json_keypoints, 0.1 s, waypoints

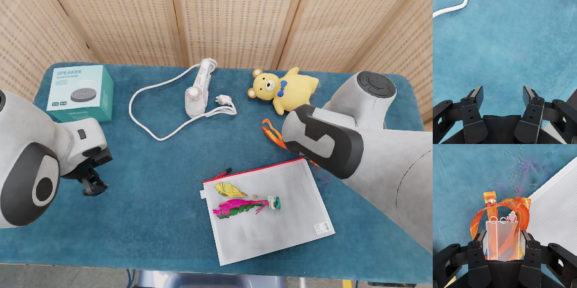R 555 -270 71, 0 1 -100, -92 40 0, 45. L 406 296 172, 0 0 -100, -84 -54 0, 56. Camera 280 -4 754, 36 2 -93, 6 -100 0
{"right": {"points": [554.5, -271.2, 191.0, 584.5, -282.9, 70.9, 525.1, -257.1, 71.0]}, "left": {"points": [406.3, 296.4, 291.7, 374.0, 275.5, 171.9, 437.8, 316.5, 171.5]}}

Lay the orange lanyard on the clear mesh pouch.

{"right": {"points": [472.2, -262.9, 182.2, 483.3, -268.5, 62.2, 460.3, -258.2, 62.2]}, "left": {"points": [406.7, 296.3, 291.9, 373.6, 275.9, 172.1, 437.9, 317.3, 171.7]}}
